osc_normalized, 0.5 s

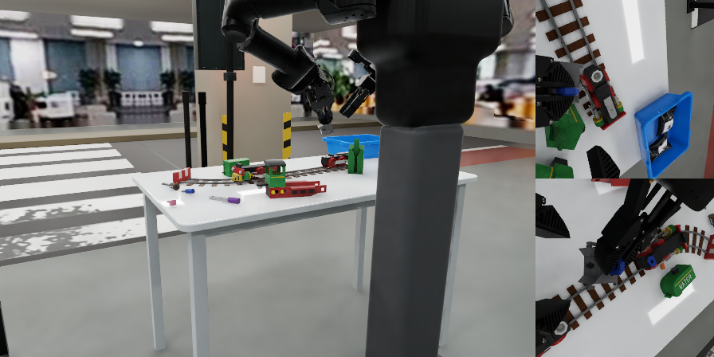R 441 -116 240, 30 54 -78, 89 -45 3, 64. L 467 -53 221, 52 -57 -64, -46 -82 35, 8. Camera -729 828 344, 86 -46 -23, -47 -88 0

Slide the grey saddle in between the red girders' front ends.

[0.000, 0.000, 0.000, 0.000, 0.000, 0.000, -0.29, 0.005, -0.044, 0.004, -0.007, -0.002, 0.033, 1.00]
